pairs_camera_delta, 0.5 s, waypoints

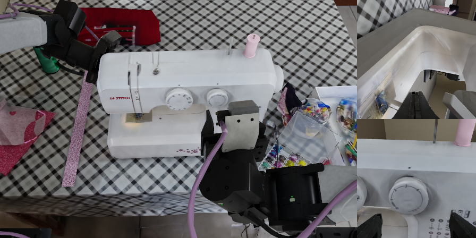R 87 -7 544, -10 -78 62, 99 -11 2, 56. L -126 -109 719, 90 35 27, 42 -47 -78, 0. Camera 712, 1 -51 -86

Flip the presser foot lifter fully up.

R: position x=-11 y=-26 z=+16 rotation rx=-0.8 ry=-0.3 rz=+3.2 grip=-1 | L: position x=+24 y=-13 z=-23 rotation rx=-2.4 ry=+1.7 rz=+1.9
